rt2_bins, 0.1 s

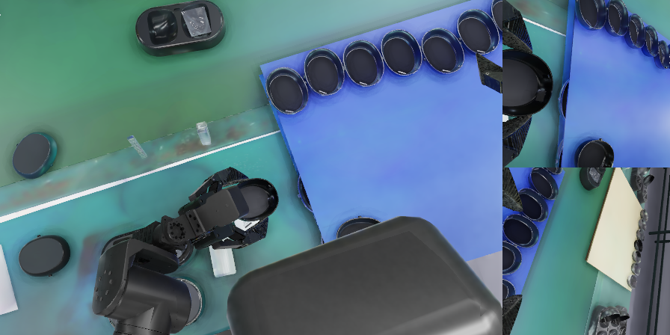R 378 -441 228, 76 31 -58, 37 -93 -1, 95. L 251 -2 86, 14 -68 -72, -99 -15 -5, 75. Camera 147 43 1168, 15 -5 -99, -31 -95 0

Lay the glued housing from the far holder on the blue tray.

0 128 128 128 128 128 128 0 129 117 127 122 127 128 164
